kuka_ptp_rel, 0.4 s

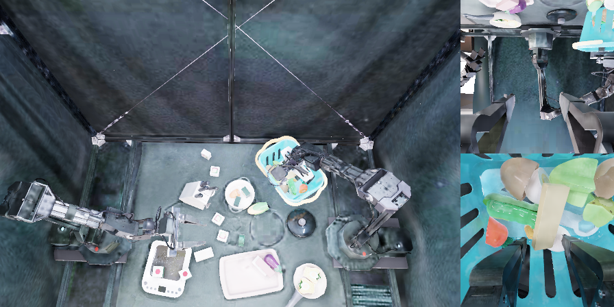R joints -51 6 28 0 56 -85, 262 -252 59, -1 -1 -100, 82 57 -1, 39. L joints -8 -22 62 -18 -29 14, -20 86 224, 0 -98 -20, 100 1 -1, 50. Camera -228 -11 1269, 43 1 -90, 2 -100 0

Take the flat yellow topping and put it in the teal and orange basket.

R: PTP_REL {A1 -0.05, A2 -3.19, A3 -3.11, A4 0.00, A5 6.35, A6 -0.01}
R: GRIP(39.3)
